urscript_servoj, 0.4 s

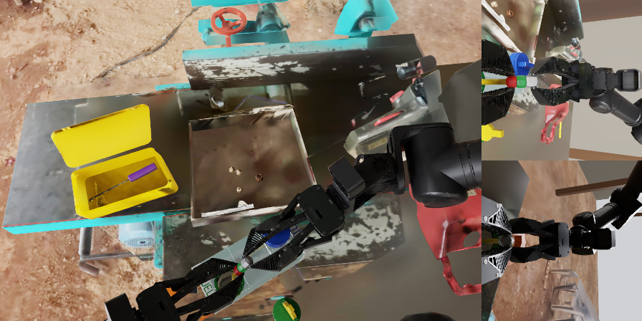R joints 95 -107 -56 -118 -54 -23 32, 291 -50 150, -3 96 -27, 100 3 -2, 17. L joints -47 65 -88 -117 45 -16 -25, 290 -21 123, 3 -98 -18, -100 -3 0, 15. Camera 173 34 757, 42 -23 -88, -48 -88 0
servoj([1.6623, -1.8702, -0.9736, -2.0641, -0.9427, -0.4066, 0.5564]) # right
rq_move(209) # right
servoj([-0.8122, 1.1412, -1.5292, -2.0500, 0.7847, -0.2763, -0.4360]) # left
rq_move(214) # left

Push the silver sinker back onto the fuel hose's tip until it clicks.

servoj([1.6604, -1.8663, -0.9723, -2.0729, -0.9362, -0.3938, 0.5521]) # right
rq_move(175) # right
servoj([-0.8119, 1.1386, -1.5276, -2.0511, 0.7844, -0.2845, -0.4376]) # left
rq_move(255) # left
